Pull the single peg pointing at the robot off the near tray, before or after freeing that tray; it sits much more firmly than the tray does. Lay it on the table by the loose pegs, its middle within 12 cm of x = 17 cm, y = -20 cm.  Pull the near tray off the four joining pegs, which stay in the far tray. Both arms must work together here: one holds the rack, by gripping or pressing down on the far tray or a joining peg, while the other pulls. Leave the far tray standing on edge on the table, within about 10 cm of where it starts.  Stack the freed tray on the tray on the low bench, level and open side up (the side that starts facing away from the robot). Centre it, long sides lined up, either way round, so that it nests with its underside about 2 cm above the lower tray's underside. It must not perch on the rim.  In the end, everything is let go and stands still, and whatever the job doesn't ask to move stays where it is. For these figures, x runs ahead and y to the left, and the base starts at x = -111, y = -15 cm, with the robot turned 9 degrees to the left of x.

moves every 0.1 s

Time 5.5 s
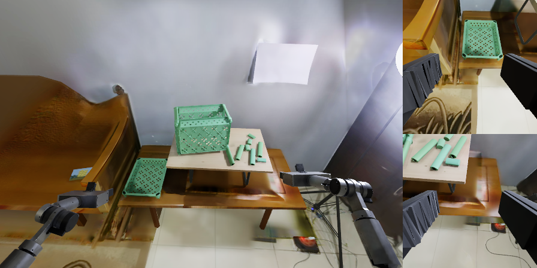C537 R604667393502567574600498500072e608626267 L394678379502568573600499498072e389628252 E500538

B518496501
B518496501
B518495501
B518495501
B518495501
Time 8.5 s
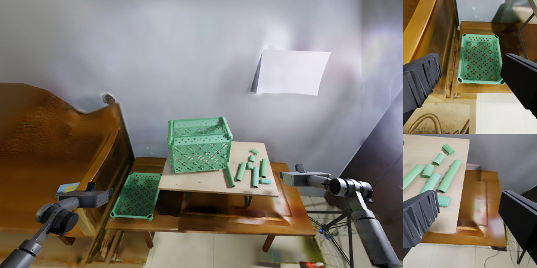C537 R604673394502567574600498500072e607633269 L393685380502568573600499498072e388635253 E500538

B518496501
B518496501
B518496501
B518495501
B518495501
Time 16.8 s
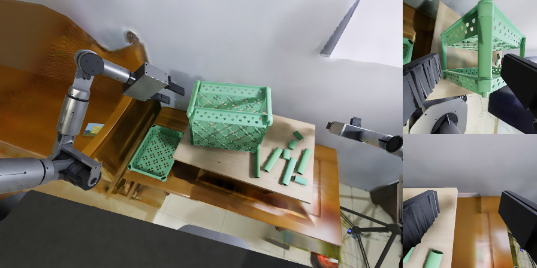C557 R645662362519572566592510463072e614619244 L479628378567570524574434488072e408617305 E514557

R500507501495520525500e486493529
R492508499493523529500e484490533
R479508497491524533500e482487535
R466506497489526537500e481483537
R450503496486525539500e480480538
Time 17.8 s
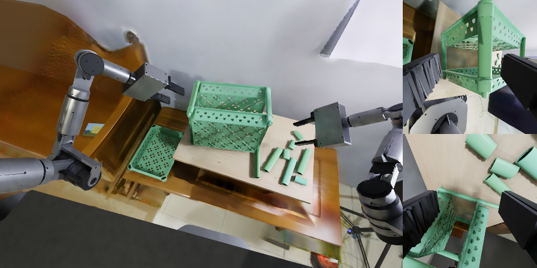C557 R594659353444579525490524403072e595601277 L479628378567570524574434488072e408617305 E514557

R436465491483505527500e487479519
R447466492486502522500e489483515
R461472494490500516500e492487510
R478483497494500509500e495492506
R492493499498500504500e498497502
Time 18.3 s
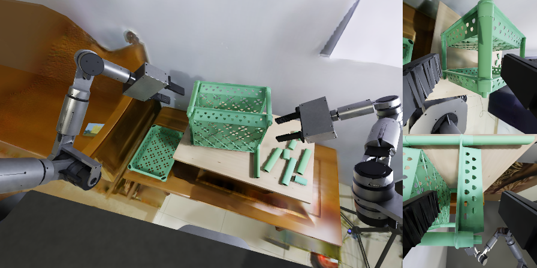C557 R573646350423562512484499401072e590594283 L479628378567570524574434488072e408617305 E514557

R498498500
hold
hold
hold
R494502501 L506501501500500500495
R490506501 L511503503500500500495
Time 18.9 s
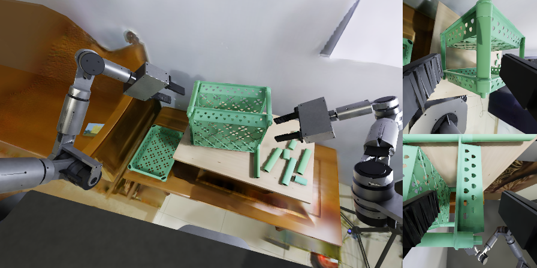C557 R572647350422562512484499401072e590594283 L480628378567570524574434488069e409616306 E514557

R490507501 L512503503
R490507501e503510491 L512503503500500500493
R489507501e505512490 L513503503500500500495
R489508500 L513503502e499497505
R490507501500500500495 L512502503500500500495e498497506
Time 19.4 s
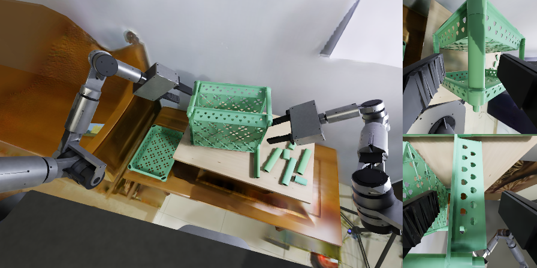C557 R566651350422562512484499401070e591597280 L487630380567570524574433488062e412616307 E514557

R491506501500500500495 L510503503500500501495
R491506501e504507494 L510503502500500500494
R493504501e506508493 L507502502500500500495
R494505499 L507503502500500500491
R495505500 L507503502500500500492e496498504
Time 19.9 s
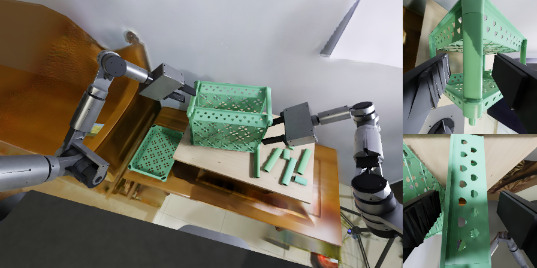C557 R562654351422562512484499401068e591599278 L492631381567570524574434488050e413615309 E514557

R494504500 L506504501e495498504
R494504500 L505504501
R495503501e506506495 L505503501
R496502501e508507495 L504502501
R497503499 L503503501500500500495
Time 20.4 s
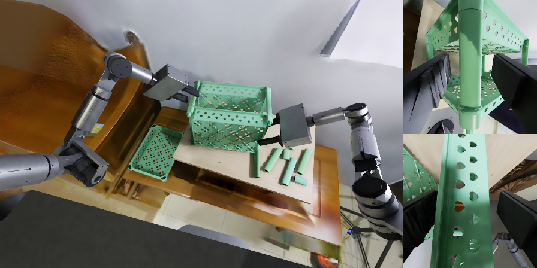C557 R559656351422562511485499401068e593601277 L494633382567571524574434489047e413615310 E514557

R497502500 L503503501500500500495
R496502500 L503503501500500500494e494498503
R497502501 L503503501500500500494e493498504
R497501501e506504497 L502503501
R497501500e507505496 L502502501
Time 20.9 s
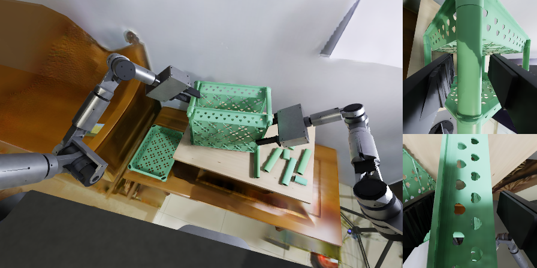C557 R558656352422561512484499401068e594601277 L496635382567571524574434489040e412614310 E514557

R498502499 L502502500
R498501500 L502502500
R498501501 L502502501
R497501501 L502502501
R497501500 L502502501
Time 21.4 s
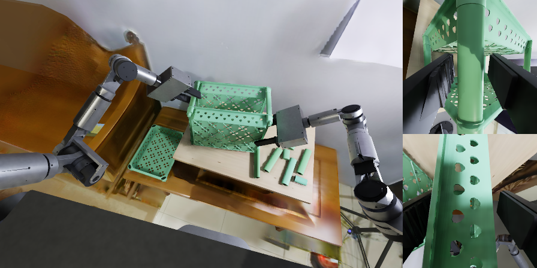C557 R557658352422562512484499401068e594602276 L497636383567571524574434489040e412614311 E514557

R498501500e506503497 L502502500e495498503
R498501500500500500495e507504497 L501501500500500500495e494498503
R498502500500500500495 L499501500500501500495
R498502500 L499500500500500500491
R498501500500500500491 L500500500500500500491
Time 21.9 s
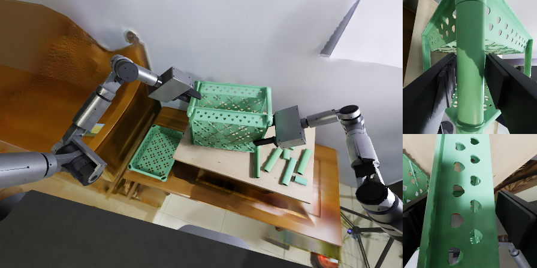C557 R556659352422562512484499401061e596603275 L497636383567571524574434489030e411614311 E514557

R499500500500500500495 L500500500500500500491
R500499500500500500491 L500500500500500500491
R500499500500500500495 L500500500500500500491
R500500500500500500491 L500500500500500500495
R500500501500500500495 L500500500500500500495
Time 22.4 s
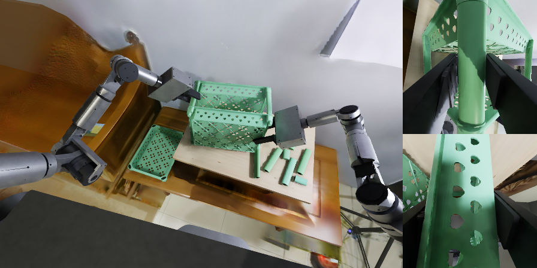C557 R556659352422562512484499401047e596603275 L497636383567571524574434489028e411614311 E514557

R500499500500500500491 L500500500500500500495
R500500500500500500495 L500499500500500500505
R499500500500500500491
R500499500500500500495
R500500500500500500495
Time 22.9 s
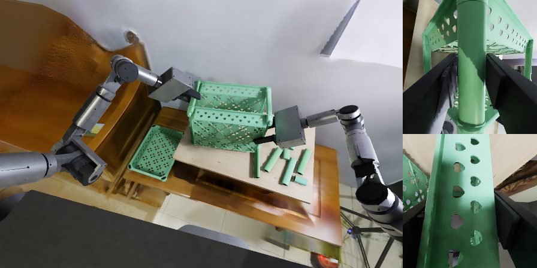C557 R556659352422562512484499401046e596603275 L497636383567571524574434489028e411614311 E514557

R500500500500500500495
R500500500500500500505
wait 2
R499500495
R498499490
R499500491
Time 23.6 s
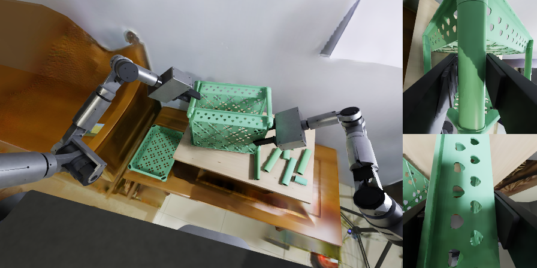C557 R556659349423562512484498401047e594605273 L497636383567571524574434489028e411614311 E514557

R499499492
R498499491
R498499492500500500504e503507491
R499498493e505507492
R500496491
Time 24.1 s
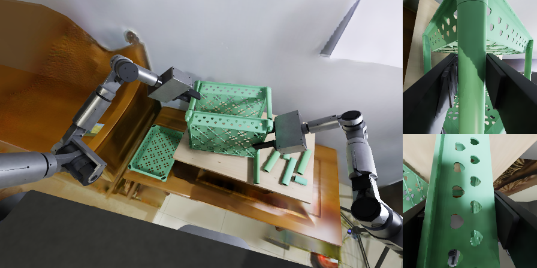C557 R555657345422562512484498401046e593608268 L497636383567571524574434489028e411614311 E514557

R499491490
R498489490
R498489491
R499494495e504504495
Re507503497
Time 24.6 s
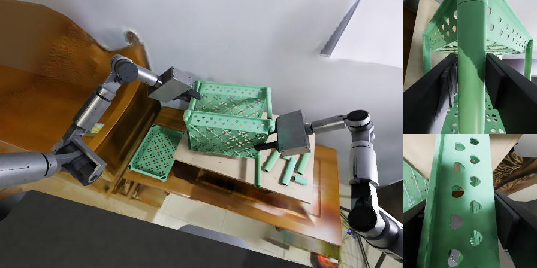C557 R554652341422562512484498401046e592610265 L497636383567571524574434489028e411614311 E514557

R500502499
hold
hold
hold
R500496498 L500500500500500500519
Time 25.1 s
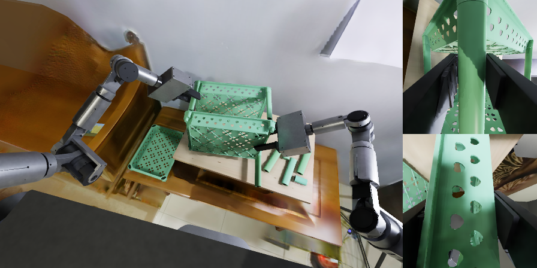C557 R554653341422562512484498401046e592610264 L497636383567571524574434489035e411614311 E514557

R500493495501499500500 L500500500500500500519
R500492494
R500491494501498499500
R500490494e509505494 L499499499
R500490494502499500500e511506493 L498498499
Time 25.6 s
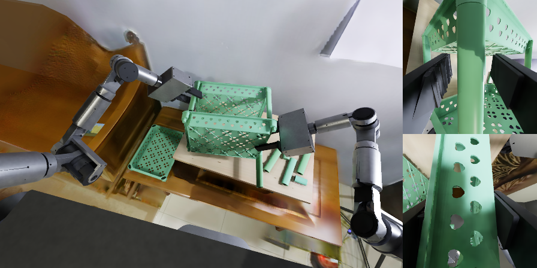C557 R554647338422562511486500401046e593611262 L497636383567571524574434489047e411613312 E514557

R495483488506494498500 L489489496499500500500
R490474484509490496500 L481480492498500500500
R487476488511489495500 L483479491494500499500
R484481492512488496500 L486482490490500498500
R483484494512488496500e508502501 L489483491490500498500
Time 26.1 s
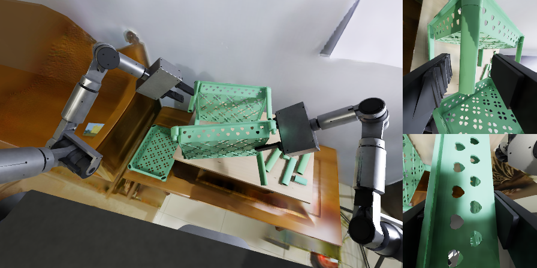C557 R548636331425566508506519402046e592612261 L489627378568572515573432496047e407612315 E514557

R483486494511489495500e511502502 L492485491490500498500
R484488493511488495500 L493486491490500498500
R483487496511488496500 L493487491490500498500
R482487496511488495500 L492487491490500498500
R483488496512488495500e505498507 L493487491490500498500
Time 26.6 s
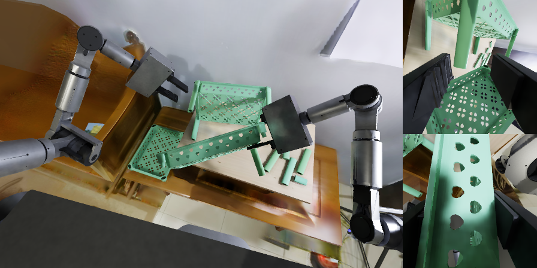C557 R539629329430571506530538412046e593612263 L485620372570571501571430509047e407608320 E514557

R483488496512488496500e508498508 L493486492490500498500
R484489496511488495500 L492487492490500499500
R483488497511489495500 L493487491489500499500
R482488497511489496500 L493487491489500498500
R482488496511488496500e504494511 L493487491490500498500
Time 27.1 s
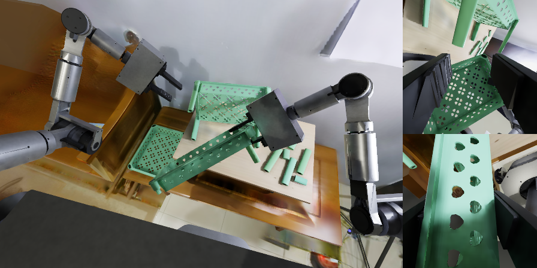C557 R529623327434575507552551431046e594610267 L481613366572568486569432524047e407605325 E514557

R483488496512488496500e505493513 L493487491490500498500
R491494498507493497500 L496492496494500499500
R498498500 L499498500
hold
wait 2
L499506494499500500500e498504494
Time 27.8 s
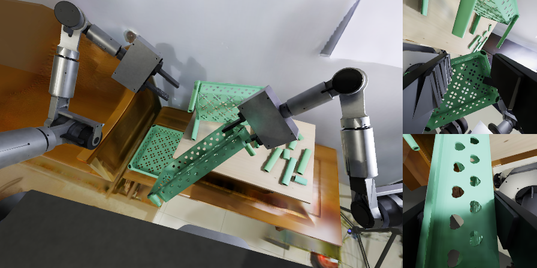C557 R526620326436576508559555441046e594608270 L479611365573566481568433529047e406605324 E514557

L495521476495501500500e493515481
L490538454489502499500e488525463
L485548436484503499500e483531447
L481548424482502498500e479530435
L477542417481500498500e477525425
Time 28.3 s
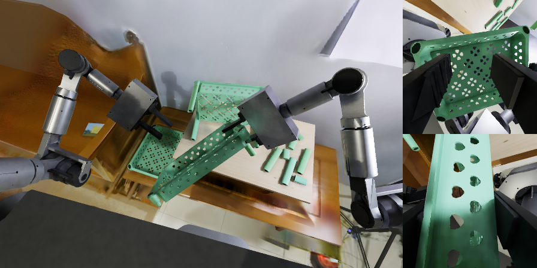C557 R526620326436576508559555441046e594608270 L472631334574557463568440542047e399617301 E514557

L476533419482498498500e478517424
L478523429484497498500e481509430
L482514444487497498500e486502445
L490506467492498499500e491499467
L496503488497499500500e496499488
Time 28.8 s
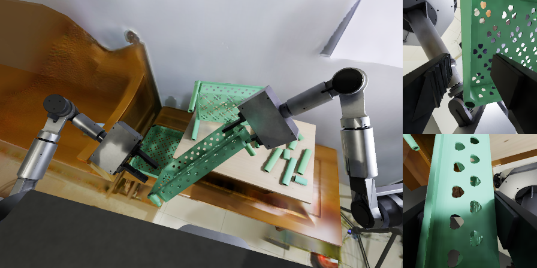C557 R526620326436576508559555441046e594608270 L464639306577545454564449557047e391621273 E514557

L499501498
hold
hold
hold
L503502498500500500487
L506504496500500500487
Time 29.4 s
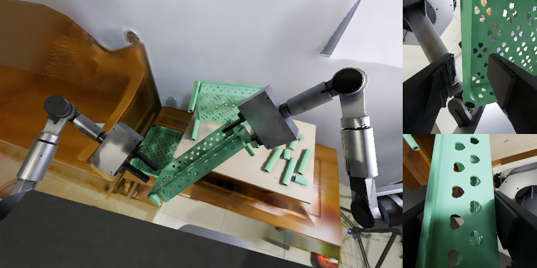C557 R526620326436576508559555441046e594608270 L465640305577544454564449557037e391621272 E514557

L507504496
L507503496e490497500
L506503497e486496501
L503505496
L504503497
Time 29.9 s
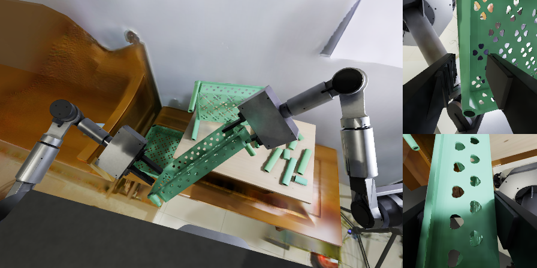C557 R526620326436576508559555441046e594608270 L468641303577544454564448557035e389620271 E514557

L504502498
L503502498e490497501
L503502498e487496502
L501503497
L502502498
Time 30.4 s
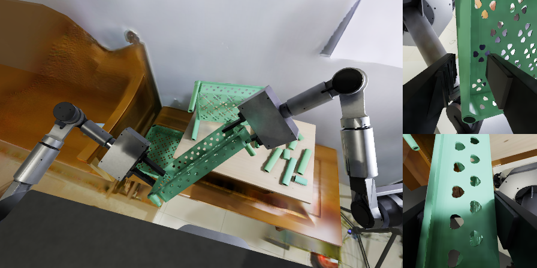C557 R526620326436576508559555441046e594608270 L470642302577544454564448557035e386619271 E514557

L503502499
L503501499
L502501498e491497502
L502502498e489496502
L501502497
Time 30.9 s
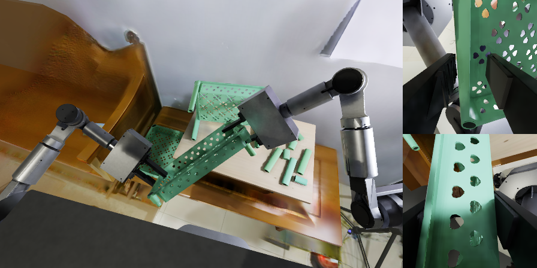C557 R526620326436576508559555441046e594608270 L471643301577544455564448557035e385618271 E514557

L502501499
L503502499
L503502499
L502501499e493497501
L501501499e491497502
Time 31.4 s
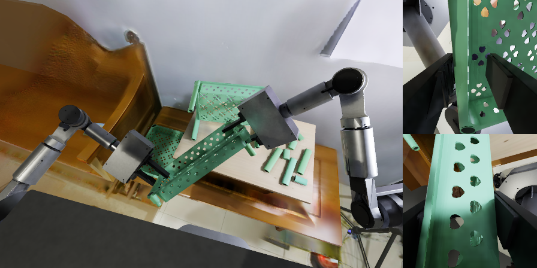C557 R526620326436576508559555441047e594608270 L473644301577544455563448557035e384618272 E514557

L500501498500500500465
L500500500500500499465
L500500500500500499492
hold
hold
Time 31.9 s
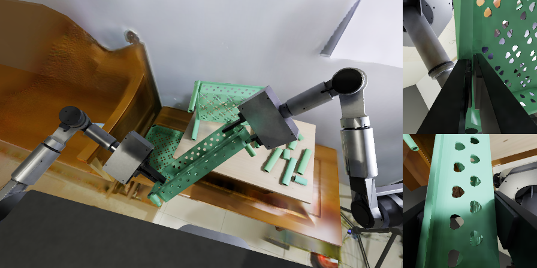C557 R526620326436576507559555441047e594608270 L472644300577544454564448557003e383618272 E514557

hold
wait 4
R500500500500500500516
R500500500500500500516
hold
hold
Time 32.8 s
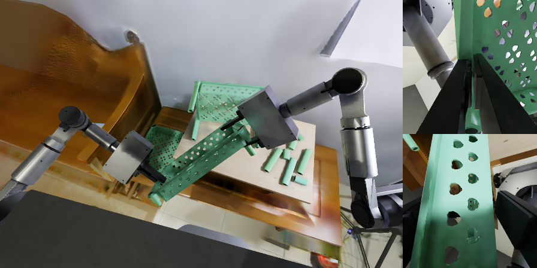C557 R526620326436576507559555441062e595608271 L472644301577544455563448558003e383618272 E514557

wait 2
R519486506500500500506
R537473511500500500506
R541469514504496500500
R538471514508492499500
R534475513510489499494
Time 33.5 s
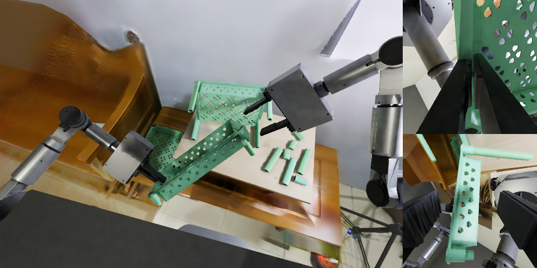C557 R544607331436576507564559451066e604602279 L472644301577544455563448557003e383618272 E514557

R531477512512487499494
R518487507507493499487
R504496502501500500487
R500500500500500500487
R500500500500500500490
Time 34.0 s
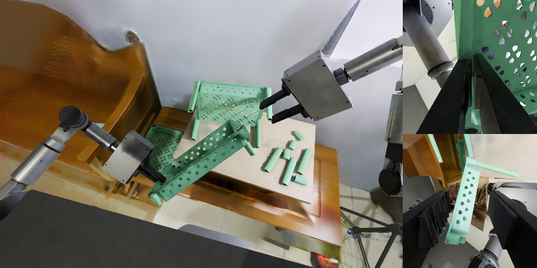C557 R550602334436576508568562462045e609598283 L472644301577544454563448557003e383618272 E514557

hold
hold
hold
R500502501501499499500e501500500
R501507504505498498500e504503497
R502512507509496497500e508507493
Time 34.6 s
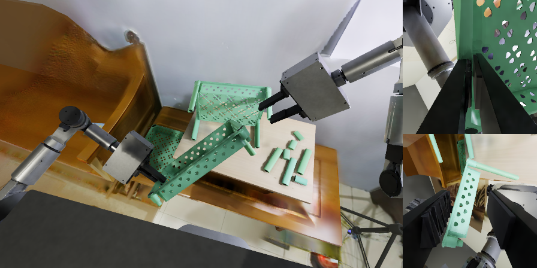C557 R550604335437577510570563467043e610599282 L472644301577544454563448557003e383618272 E514557

R503518509512494496500e511509491
R503523510516492494500e514511487
R504528509518490492500e516513484
R504530508520488491500e518513482
R504532506521486490500e520513480
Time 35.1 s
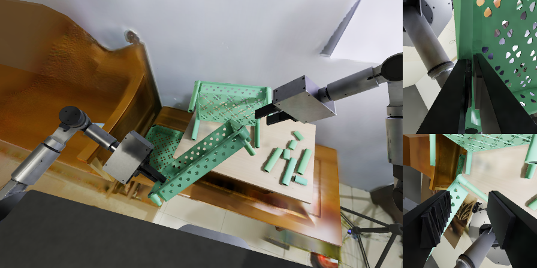C557 R551617341443578526581558504043e618605274 L472644301577544454563448557003e383618272 E514557

R503534501521484489500e521512478
R502534498521483489500e521512477
R502534494520482488500e521510476
R500532490518482489500e520508477
R498529487517482490500e520507477
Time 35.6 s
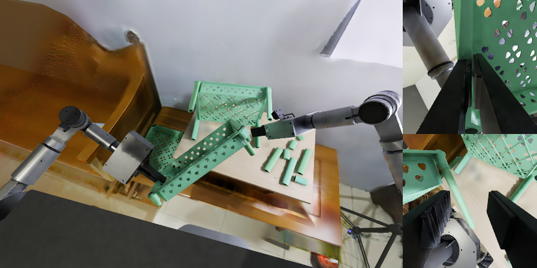C557 R552634340448576539581529550043e629611262 L472644301577544454563448557003e383618272 E514557

R497526486516483491500e517505479
R498523485513485492500e515504482
R498519485509488493500e512503485
R498513488507491495500e508502489
R499507493504495498500e505501493
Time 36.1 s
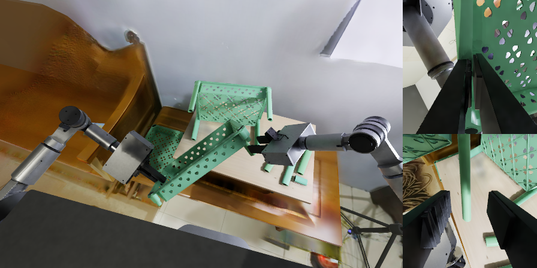C557 R550643333448574543569507572043e636612254 L472644301577544454563448557003e383618272 E514557

R500503497e502500497
hold
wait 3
R496505501
R493509502
R492510503
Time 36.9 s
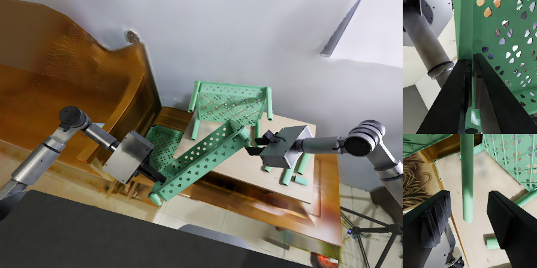C557 R549646333448574543569506572043e635613254 L472644301577544454563448557003e383618272 E514557

R492511503
R493509502
R494508502501500500495
R494507504501500500495
R495507504500500500494
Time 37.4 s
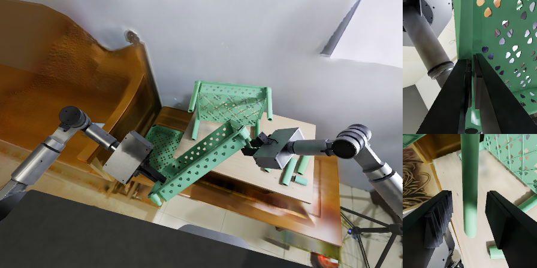C557 R545651335448573544569506572038e632614254 L472644301577544454563448557003e383618272 E514557

R496507503500500500495
R498503501500500500492
R499500500500500500495
R500500500500500500492
R500500500500500500495
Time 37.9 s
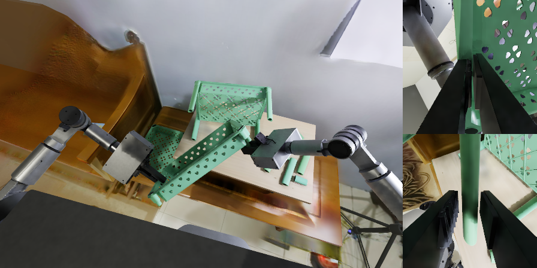C557 R544652336448573544569506572025e631614254 L472644301577544454563448557003e383618272 E514557

R500500500500500500492
R500500500500500500492
R500500500500500500492
R500500501500500500492
R500500500500500500493
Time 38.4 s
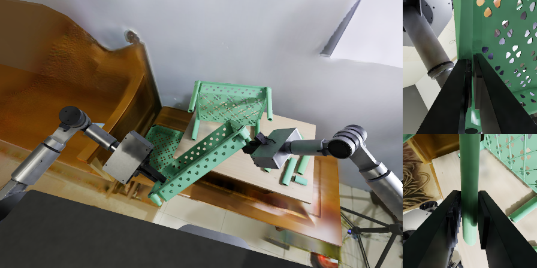C557 R544652336448573544569506572017e631614254 L472644301577544454563448558003e383618272 E514557

R500500500500500500495
R500500500500500500495
R500500500500500500506
hold
R502502498
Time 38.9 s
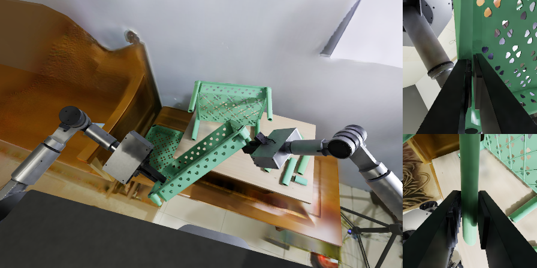C557 R544652336448573544569506572017e631614254 L472645301577544454563448557003e383618272 E514557

R503503496
R504504496
R504504497
R503503497
R503503497
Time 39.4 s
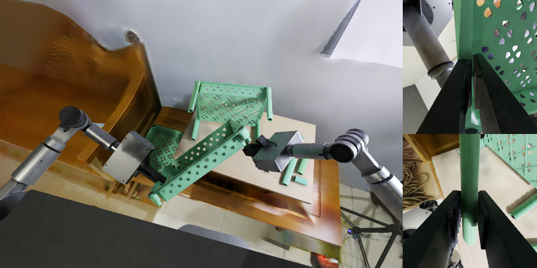C557 R546654334448573544569506572017e632615251 L472645301577544454563448558003e383618272 E514557

R503503497
R502502497
R502502498
R502502498
R502502498
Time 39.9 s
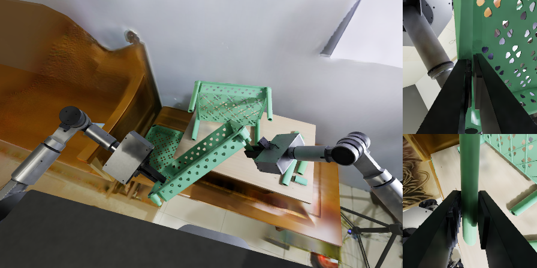C557 R547655333448574544569505572017e634615250 L472645301577544454563448558003e383618272 E514557

R502502498
R502502498
R502502498
R502502498
R502501498
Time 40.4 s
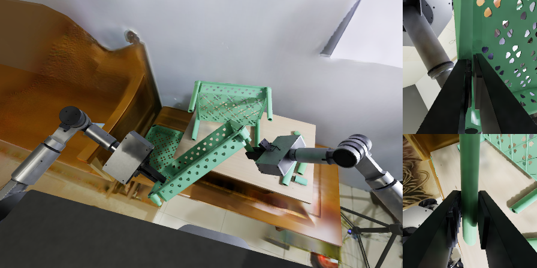C557 R548656332448574544569505572017e635615249 L472645301577544454563448558003e383618272 E514557

R502502498
R502502498
hold
hold
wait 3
R500501501499502501500e499501500
